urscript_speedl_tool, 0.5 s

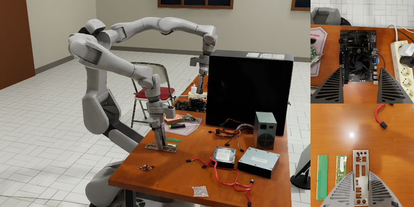R 35 785 1532, 16 98 -6, -34 0 -94, 42. L 293 682 2141, -14 99 4, 29 0 96, 102. Camera 807, 0 34 94, 100 0 0

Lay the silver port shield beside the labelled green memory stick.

speedl(in_tool([0.001, 0.001, 0.000, 0.00, 0.00, 0.00]), a=5) # right
rq_move(135) # right
speedl(in_tool([0.000, 0.000, 0.000, 0.00, 0.00, 0.00]), a=5) # left
rq_move(37) # left
